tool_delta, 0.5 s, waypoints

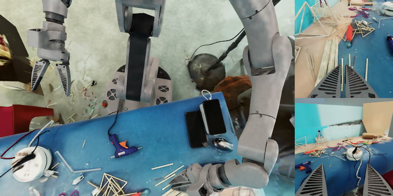R -361 585 151, -16 38 -91, -98 2 18, 119. L 107 732 -215, -57 75 -33, -51 0 86, 11. Base. Camera 765, 0 98 21, 100 0 0

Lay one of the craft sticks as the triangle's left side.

R500500500500500500499 L493499510500500500501 B500500500
